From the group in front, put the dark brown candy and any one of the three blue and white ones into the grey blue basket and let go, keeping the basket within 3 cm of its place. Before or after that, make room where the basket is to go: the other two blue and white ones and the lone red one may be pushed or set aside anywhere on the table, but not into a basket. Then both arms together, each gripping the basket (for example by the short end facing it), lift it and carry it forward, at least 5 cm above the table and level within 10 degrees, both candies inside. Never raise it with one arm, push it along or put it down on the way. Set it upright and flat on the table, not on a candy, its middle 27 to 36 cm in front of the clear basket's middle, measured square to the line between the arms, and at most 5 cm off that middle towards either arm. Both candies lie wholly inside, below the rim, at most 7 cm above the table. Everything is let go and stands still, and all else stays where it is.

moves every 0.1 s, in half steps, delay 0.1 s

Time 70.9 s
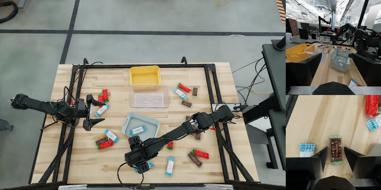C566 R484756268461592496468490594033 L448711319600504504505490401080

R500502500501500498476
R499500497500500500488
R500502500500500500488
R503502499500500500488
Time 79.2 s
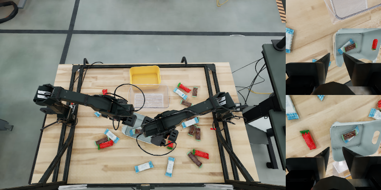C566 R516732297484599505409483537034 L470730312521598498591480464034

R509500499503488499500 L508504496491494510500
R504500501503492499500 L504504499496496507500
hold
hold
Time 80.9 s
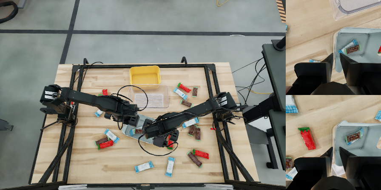C566 R517737297484599505407483531017 L472736312517598495593483468016

R500510500 L500510500
R502510501 L498512499
R502512501 L500510500
R500512500 L499510502
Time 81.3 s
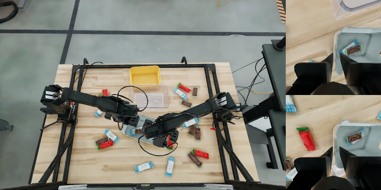C566 R517739297484599505407483531017 L472738312517598495593483468016

R498508499 L500512500
R500506500 L500508500
R502502501500500500483 L498504499500500500484
R502502501500500500483 L498502499500500500484
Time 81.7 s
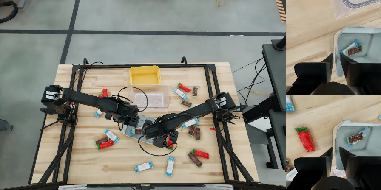C566 R517741297484599505407483531012 L472740312517598495593483468012

R502502501500500500493 L500500500500500500494
hold
hold
hold
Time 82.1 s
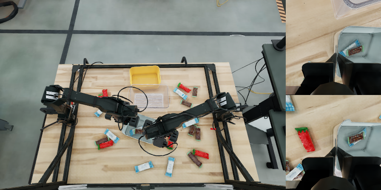C566 R517741297484599505407483531003 L472740312516599495593483468002

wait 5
R500492500 L500494500
R500486500 L500486500
R500476500 L500474500
R500470500 L498470499
R501450498 L500452500
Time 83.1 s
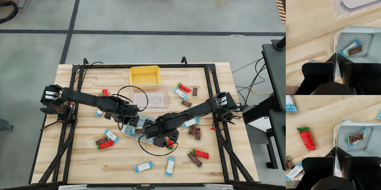C566 R517738297484599505407483532003 L472737312516599495593483468002

R503436499 L498438499
R506440489 L504440489
R509452478 L507454477
R513462464 L511462466
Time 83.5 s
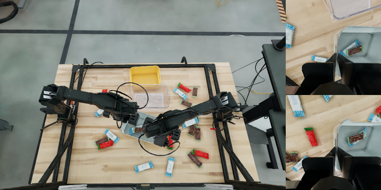C566 R518726295484599505407483531003 L472725309517598495593483468002

R516464457 L513464458
R509478471 L509478471
R503492490 L502494492
hold
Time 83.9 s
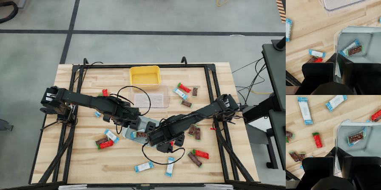C566 R520721289483598505407483532003 L474720304517598495593482468003

hold
hold
hold
hold
hold
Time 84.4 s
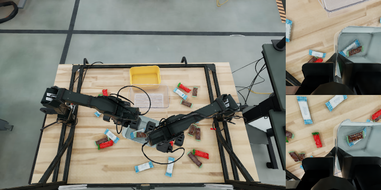C566 R520721290484599505407483532003 L474720304517598495593482468002

hold
hold
hold
hold
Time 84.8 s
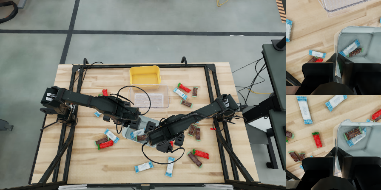C566 R520721290484599505407483532003 L474720304517598495593482468002

R503502497500494500498 L500500487500494500499
R506504495500488500498 L503502476500488500499
R510506495501486498498 L503502470498484499498
R510506495501486498498 L505502472498484499499
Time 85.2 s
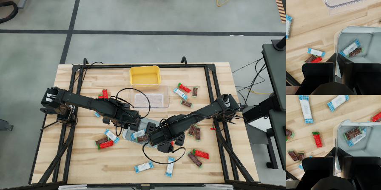C566 R521722289483599505405483527003 L474721301517599496595483473002

R508502496500490500498 L504500480498490499499
R506504495500490500498 L505502478500490500499
R508506496500488500498 L506502475500488500499
R508504496500484500498 L505502470498486499499
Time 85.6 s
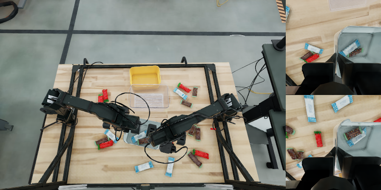C566 R522722288483599503403483519003 L475721296517599497597483481002

R508504496500484500498 L505500470498486499499
R508502496500490500498 L505500478498490499499
R508504496502490501498 L505500477500488500499
R506504495502488501498 L506502475500488500499
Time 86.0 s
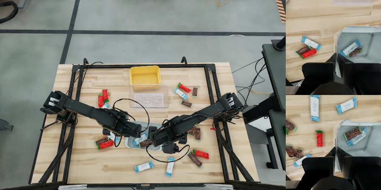C566 R523723288483599501402483510003 L475722291517599499598483489002

R506506495501486498498 L506502468498486499499
R506504495500486500498 L507502471498486499499
R505502497500490500498 L505500477498490499499
R506504495500488500498 L507500479500488500499
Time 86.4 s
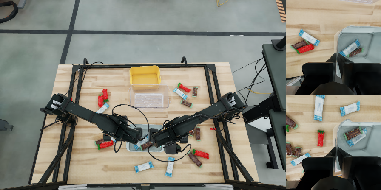C566 R524724287483599500401483501003 L476723286517599500599483498002

R506504494500486500498 L508500473501486498499
R506506495500486500498 L508502469499486497499
R506506495500486500498 L507502471498486499499
R504504495500490500498 L507500477498490499499
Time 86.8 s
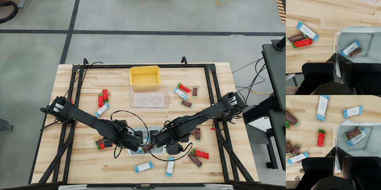C566 R525724286483599499402483493003 L478723281517598502598483507002

R506510489 L507506479
R507516483 L509514480
R507516485 L507512483
R503518490 L506516489
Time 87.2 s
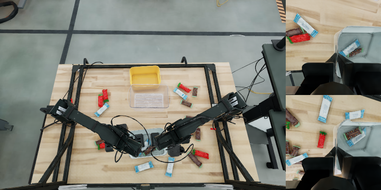C566 R527727283483598498402483489003 L479726277517598502598483510002

R502524492 L505522491
R502524494 L504522493
R501526496 L502522494
R501528498 L503524499
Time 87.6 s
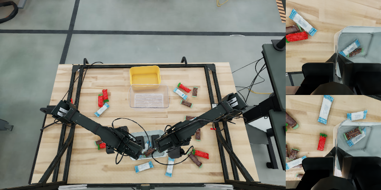C566 R527731282483598498402483489003 L479730276517598502598483510002

R500532500 L503530499
R499532502 L503530499
R500530500 L503528499
R500530500 L503528499
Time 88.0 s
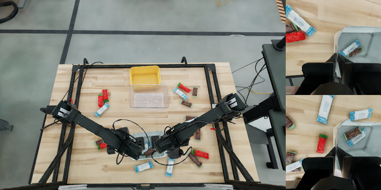C566 R527736282483598498402483489003 L479735276517598502598483510002

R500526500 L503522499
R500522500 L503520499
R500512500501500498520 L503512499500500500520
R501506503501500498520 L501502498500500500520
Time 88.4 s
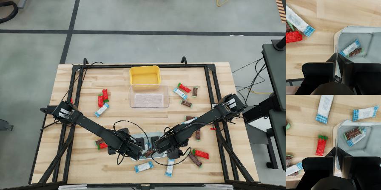C566 R527741282483599498402483489006 L479740276517598502598483510006

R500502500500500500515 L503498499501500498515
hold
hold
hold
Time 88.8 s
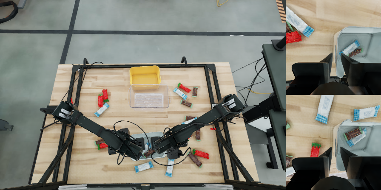C566 R527741282483599498402483489021 L479740276518598503598482510021

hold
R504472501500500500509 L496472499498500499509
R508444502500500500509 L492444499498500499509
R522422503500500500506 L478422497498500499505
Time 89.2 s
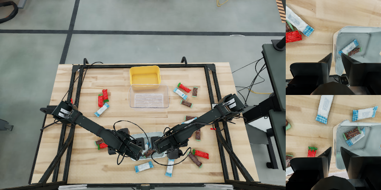C566 R527738282483599498402483489026 L479736276518598502598482510027

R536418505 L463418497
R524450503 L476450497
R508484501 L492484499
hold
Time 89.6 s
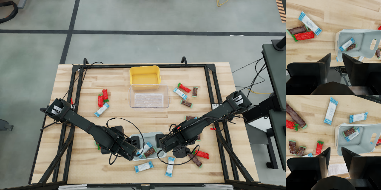C566 R532725282484599498402483489029 L474724275518598502598482510029

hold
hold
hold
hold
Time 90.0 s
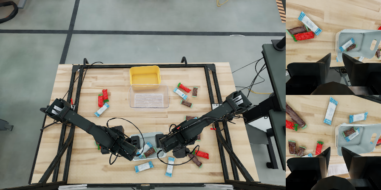C566 R532725282484599498402483489029 L474724275518598502598482511029

hold
hold
hold
hold
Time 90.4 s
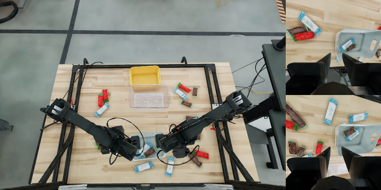C566 R532726282484599498402483489029 L474724275518598502598482511029

hold
hold
hold
hold
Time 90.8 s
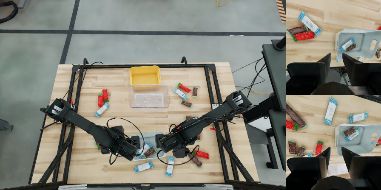C566 R532726282484599498402483489029 L474724275518598502598482511029

done
